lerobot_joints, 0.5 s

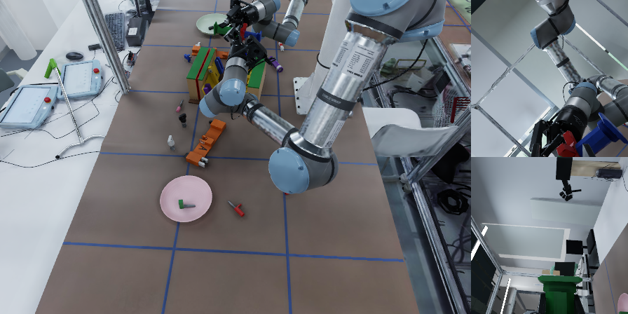R joints 21 -54 94 -3 62 101, 474 42 383, 68 73 3, 5 0 -100, 31. L joints -46 -116 -91 -215 -121 9, 391 135 423, -8 -100 4, -68 2 -73, 50. Camera 377 1112 1026, 3 -58 -82, -100 -4 0
{"right_j1.pos": 20.8, "right_j2.pos": -54.1, "right_j3.pos": 93.8, "right_j4.pos": -2.6, "right_j5.pos": 61.6, "right_j6.pos": 101.3, "right_grip.pos": 36, "left_j1.pos": -46.3, "left_j2.pos": -116.2, "left_j3.pos": -90.5, "left_j4.pos": -215.0, "left_j5.pos": -121.4, "left_j6.pos": 9.0, "left_grip.pos": 57}

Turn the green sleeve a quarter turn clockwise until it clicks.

{"right_j1.pos": 20.5, "right_j2.pos": -53.9, "right_j3.pos": 94.1, "right_j4.pos": -3.6, "right_j5.pos": 60.1, "right_j6.pos": 98.4, "right_grip.pos": 0, "left_j1.pos": -43.2, "left_j2.pos": -112.7, "left_j3.pos": -92.0, "left_j4.pos": -213.7, "left_j5.pos": -118.3, "left_j6.pos": 38.6, "left_grip.pos": 57}
